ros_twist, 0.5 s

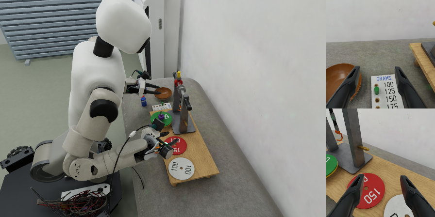R 211 -180 203, 84 47 -28, 49 -87 0, 46. L 258 219 121, 96 -10 -26, -10 -99 -2, 46. Camera 41 -712 827, 19 73 -66, 97 -25 0

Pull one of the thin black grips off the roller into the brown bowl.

right_twist: {linear: {x: 0.000, y: 0.000, z: 0.001}, angular: {x: 0.00, y: 0.00, z: 0.00}}
right_gripper: {position: 0.046}
left_twist: {linear: {x: -0.073, y: -0.048, z: 0.215}, angular: {x: -0.17, y: -0.34, z: -0.96}}
left_gripper: {position: 0.046}
